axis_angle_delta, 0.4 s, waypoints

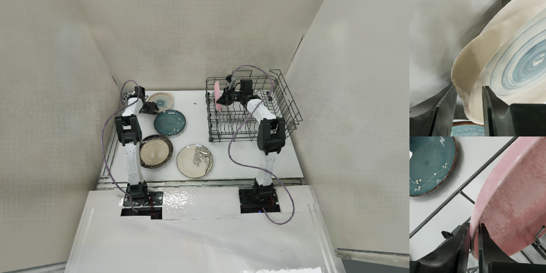R 522 -115 189, 49 80 -36, 72 -60 -34, 7. L 583 304 20, 41 -8 -91, 90 -14 42, 25. Camera -182 2 952, 51 -3 -86, -3 -100 2

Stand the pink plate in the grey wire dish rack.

right position: 0.1 0.0 -0.6; rotation: -0.47 0.62 0.63 0.7; gripper: 0.0
left position: 0.1 0.0 0.0; rotation: 0.08 -0.58 -0.81 0.5
